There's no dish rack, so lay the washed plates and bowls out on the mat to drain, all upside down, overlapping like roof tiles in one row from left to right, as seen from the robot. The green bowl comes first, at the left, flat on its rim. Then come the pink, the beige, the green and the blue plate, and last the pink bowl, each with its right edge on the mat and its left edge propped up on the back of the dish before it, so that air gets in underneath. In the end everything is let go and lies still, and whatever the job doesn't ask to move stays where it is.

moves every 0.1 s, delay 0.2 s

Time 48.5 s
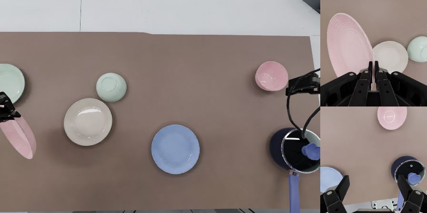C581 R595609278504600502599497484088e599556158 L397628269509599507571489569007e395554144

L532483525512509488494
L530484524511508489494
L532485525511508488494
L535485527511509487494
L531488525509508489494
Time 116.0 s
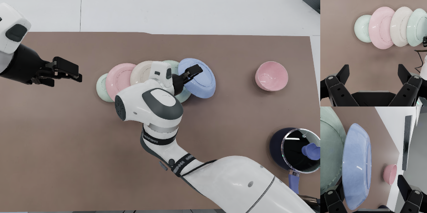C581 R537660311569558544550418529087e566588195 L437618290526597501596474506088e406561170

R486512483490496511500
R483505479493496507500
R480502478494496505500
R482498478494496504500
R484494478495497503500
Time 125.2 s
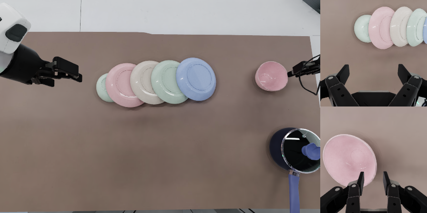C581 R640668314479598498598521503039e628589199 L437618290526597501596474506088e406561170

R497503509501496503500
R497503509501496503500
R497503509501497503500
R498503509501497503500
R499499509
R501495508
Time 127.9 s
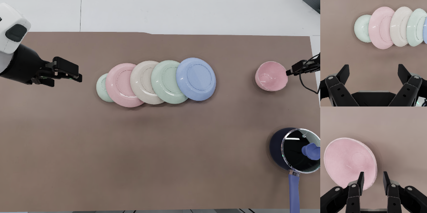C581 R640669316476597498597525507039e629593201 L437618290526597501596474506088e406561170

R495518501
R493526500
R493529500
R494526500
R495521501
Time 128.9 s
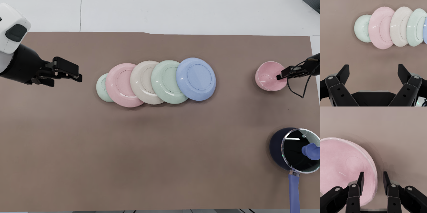C581 R637680315476597498597524506039e629593201 L437618290526596501596474506088e406561170

R499503504500500500462
R499503504500500500463
R498503505500500500480
R498503504500500500494
R499502505500500500494
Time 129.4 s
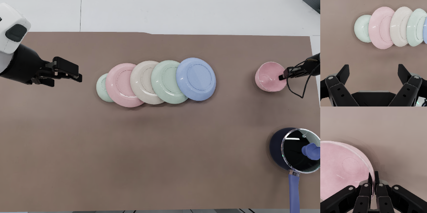C581 R637681315476597498597524506007e629593201 L437618290526596501596474506088e406561170

R499502505500500500494
R500501505
R500501504
R501501504
R501501503
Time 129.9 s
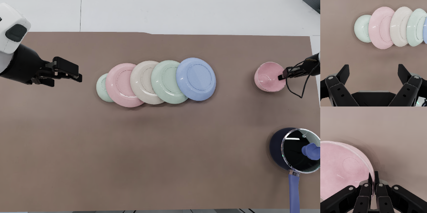C581 R637681315476597498597524507007e629593201 L437618290526596501596474506088e406561170

R501496501
R501491500
R501478498499501498494
R501466497499501496494
R501449496499500492494
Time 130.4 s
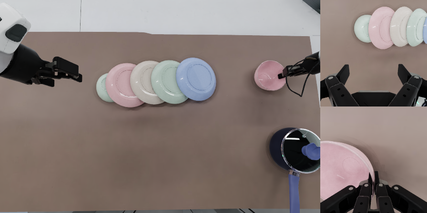C581 R637681317475597499597525507007e628594202 L437618290526596501596474506088e406561170

R502435494499500489494
R503435491499500487494
R505440490499500486494
R507461489499500489494
R508479488498500492494
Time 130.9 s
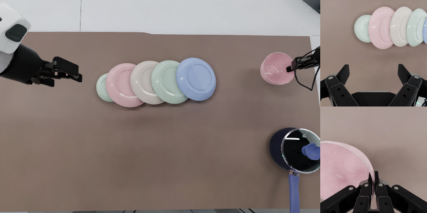C581 R635664319481598500598519507007e625591201 L437618290526596501596474506088e406561170

R509492489498501494494
R510497489497501495494
R509497489498501495494
R507497490498500495494
R505496491498500496494
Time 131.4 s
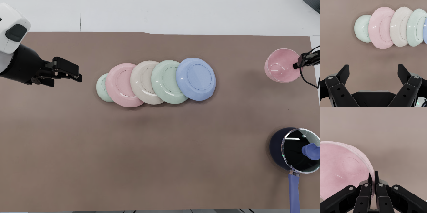C581 R636657319486599501599514507007e623588200 L437618290526596501596474506088e406561170

R502496492
R500496493
R499497495
R499499496
R500501498
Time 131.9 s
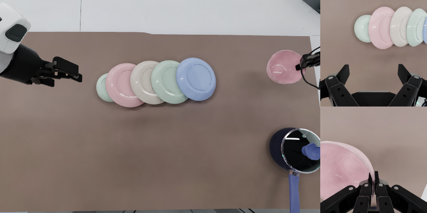C581 R637656317490599499599510506007e622588200 L437618290526596501596474506088e406561170

hold
R502502501
R502501502
R501500503
R501500503
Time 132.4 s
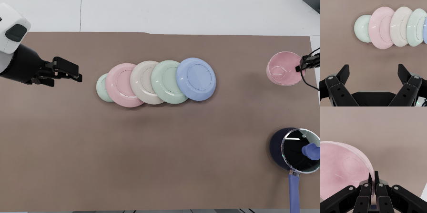C581 R637656316490600498599510506007e622586199 L437618290526596501596474506088e406561170

R500500503
R500500503
R500500503
R500500502
R499500502
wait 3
R499497501501499497494
R499493501501499494494
R497487501501497488494
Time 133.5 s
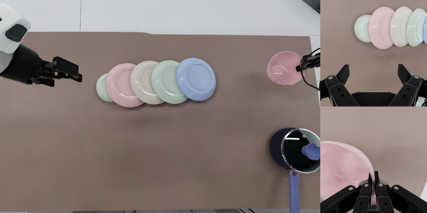C581 R638656316490600499599510506007e622586199 L437618290526596501596474506088e406561170

R494481499501497484494
R488477498501497479494
R486475496502497476494
R483477494502497474494
R481479493503497473494
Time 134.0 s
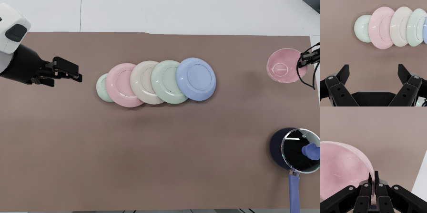C581 R636652319506600501599494510007e618584199 L437618290526596501596474506088e406561170

R479482492503497473494
R478484492503497474494
R476486493503497474494
R474488494504497474494
R472490495505497474494
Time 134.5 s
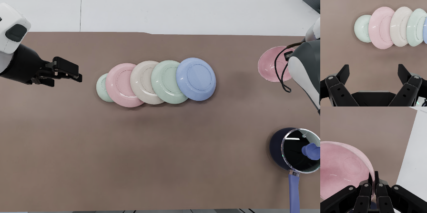C581 R626644319537593506591462515007e606578196 L437618290526596501596474506088e406561170

R470491495505497474494
R469493495505497474494
R469494494505497474494
R468496495506497474494
R467499497506497474494
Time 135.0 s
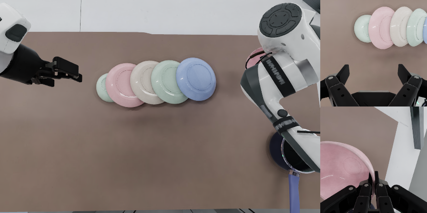C581 R612642321564575515574434517007e595577194 L437618290526596501596474506088e406561170

R466504499506498474494
R466509501507498474494
R467515503508498474494
R468520505508498474494
R475523505508498476494
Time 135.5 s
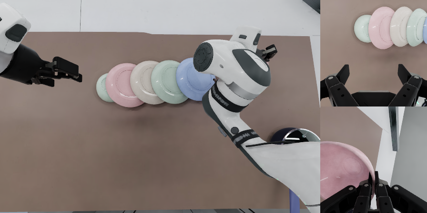C581 R596643320583551524549414515007e583580195 L437618290526596501596474506088e406561170

R480524505508499478494
R489521506507499482494
R495518506506500485494
R500511506505501490494
R502506506504501494494
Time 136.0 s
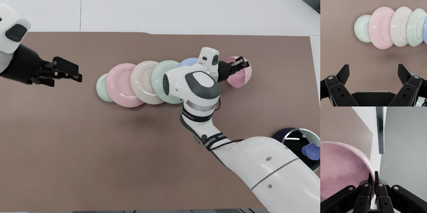C581 R586655320591527531525404510007e573589199 L437618290526596501596474506088e406561170

R502509505503502496494
R502518505503501497494
R502525505503501497494
R502532504502501498494
R501534503
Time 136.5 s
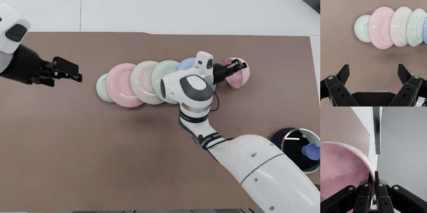C581 R586657320592521532519402508007e571593201 L437618290526596501596474506088e406561170

R499536503
R496535502
R493535501
R487534499501501503514
R482533497500501505510
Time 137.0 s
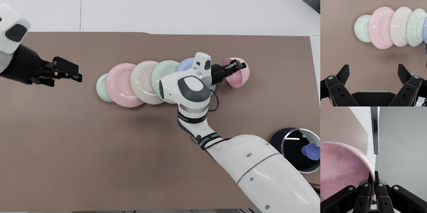C581 R585657320593518532517402507007e570594201 L437618290526596501596474506088e406561170

R477533495499501506516
R476529493499502505506
R475528491497502509510
R476524490496503513505
R477521489494504517509
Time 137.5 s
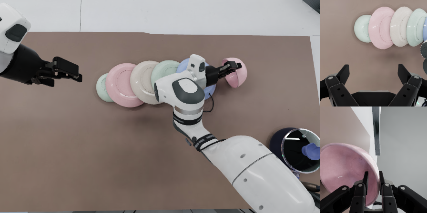C581 R579658319592519534518402507023e568595201 L437618290526596501596474506088e406561170

R478517488493504519500
R478516488491503520505
R479512489490502521500
R488515492489501522500
R496519495489501524500
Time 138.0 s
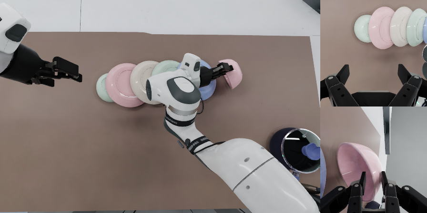C581 R570660317588535532533406510032e568593200 L437618290526596501596474506088e406561170

R502521497489501524512
R504524496489501525512
R505528494489501525527
R506527492489501524516
R499528488490501519531
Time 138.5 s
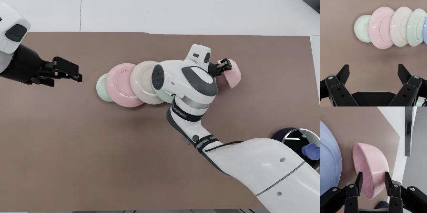C581 R568661318576559528556419518045e574589199 L437618290526596501596474506088e406561170

R493523485492501512519
R485522483494501507527
R482515483495500504514
R482509484496500503511
R485501487497501502500
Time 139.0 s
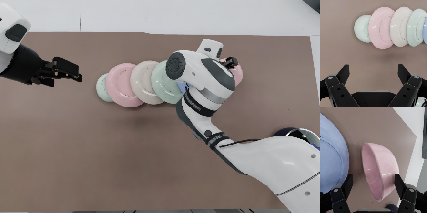C581 R567665317565572524569431522082e579586199 L437618290526596501596474506088e406561170

R485491487496502506500
R483482486495503509500
R485466487493503515500
R487454488491502519500
R493447491489501523500
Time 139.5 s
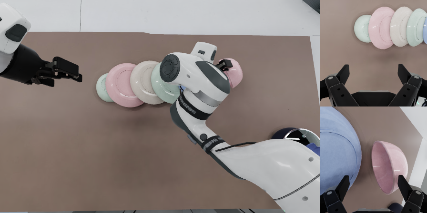C581 R561664314561576523572435524088e579585198 L437618290526596501596474506088e406561170

R498445492488500525500
R500462494491500518500
R499480495493500511500
R496497494495500506500
R493506493495500503500
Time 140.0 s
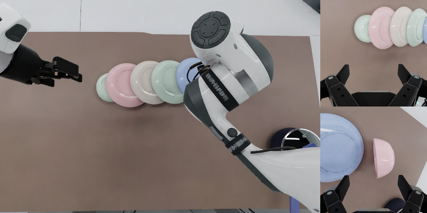C581 R559645313541590516586456528088e584579195 L437618290526596501596474506088e406561170

R493507493495500503500
R495506494496500503500
R496505496497500502500
R498502499
hold
